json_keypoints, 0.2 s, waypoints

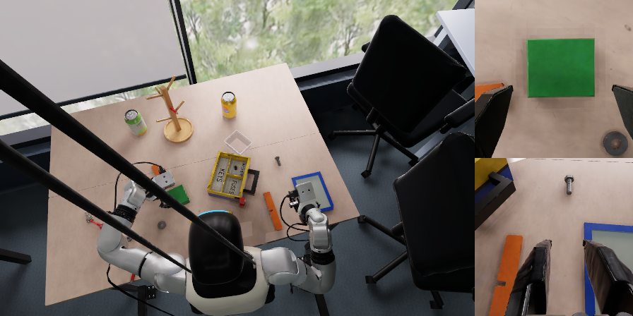R 244 -253 100, 82 18 -54, 21 -98 -1, 27. L 300 186 67, 16 -44 -89, -93 -36 1, 81. Camera -87 -39 1041, 46 -3 -89, -11 -99 -2
{"right": {"points": [145.6, -274.8, 164.4, 239.4, -230.5, 99.6, 249.1, -276.1, 99.4]}, "left": {"points": [280.6, 238.4, 172.9, 252.5, 167.9, 67.0, 347.2, 204.0, 66.4]}}

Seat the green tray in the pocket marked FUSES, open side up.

{"right": {"points": [145.7, -275.0, 164.4, 239.4, -230.6, 99.7, 249.2, -276.3, 99.4]}, "left": {"points": [286.7, 220.9, 150.8, 258.1, 150.1, 45.1, 353.1, 186.8, 43.9]}}
